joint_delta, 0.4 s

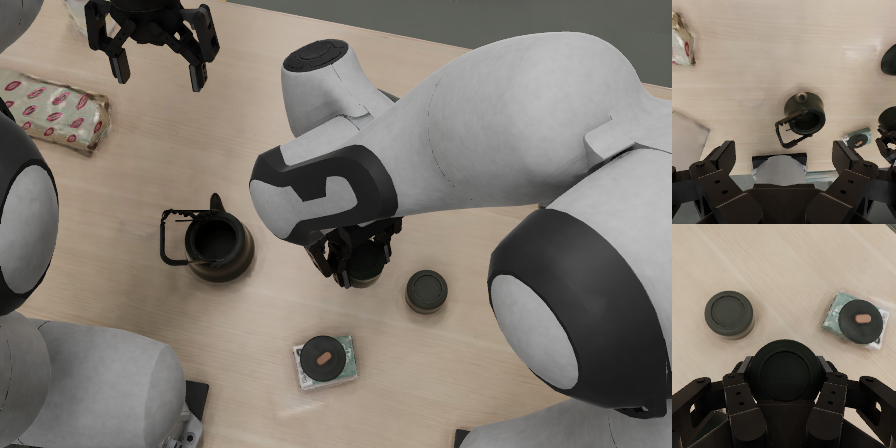R joints 10 9 32 -146 -1 128 132, 240 -11 75, -37 -24 -90, -70 71 10, 54. L joints 3 -7 0 -133 -3 101 -39, 373 257 243, -42 -8 -90, 0 -100 9, 85. Camera -57 -27 1050, 33 6 -94, 17 -99 0

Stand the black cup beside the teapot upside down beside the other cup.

R537576474516403530611460 L498441492443541554471499
